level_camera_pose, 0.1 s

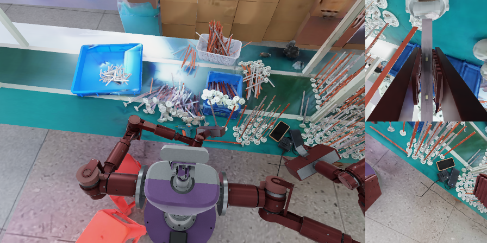R 498 844 303, 4 82 57, 85 -33 42, 92. L 247 1232 622, 48 67 56, -88 41 25, 9. Camera 1329, 1 88 47, 100 -2 0
R624711326504582557585467542092 L562808405548567556412541525009

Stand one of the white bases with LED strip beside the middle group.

L564811412549561563413523544000
